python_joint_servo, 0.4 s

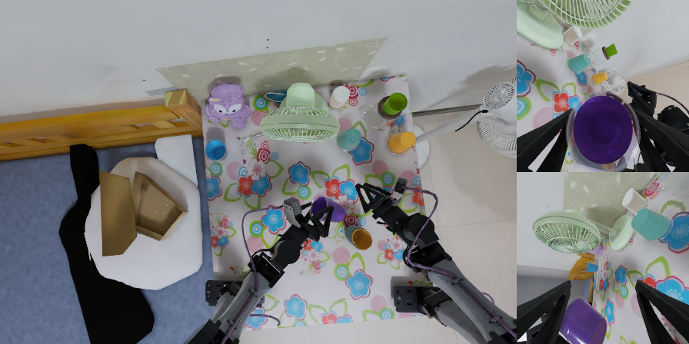R joints 28 84 32 34 -12 63, 350 -81 178, 72 63 -30, 5 -48 -88, 83. L joints -42 79 25 40 1 -63, 292 43 182, 71 -66 -24, -15 -47 87, 77. Camera 329 162 1057, 7 7 -99, 1 -100 -7
right.servo_j([0.497, 1.458, 0.558, 0.591, -0.211, 1.098])
right.gripper.move(0.083)
left.servo_j([-0.736, 1.372, 0.430, 0.698, 0.015, -1.107])
left.gripper.move(0.077)

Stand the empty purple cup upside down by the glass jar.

right.servo_j([0.526, 1.362, 0.409, 0.834, -0.258, 1.387])
right.gripper.move(0.084)
left.servo_j([-0.702, 1.497, 0.467, 0.940, 0.061, -1.396])
left.gripper.move(0.075)
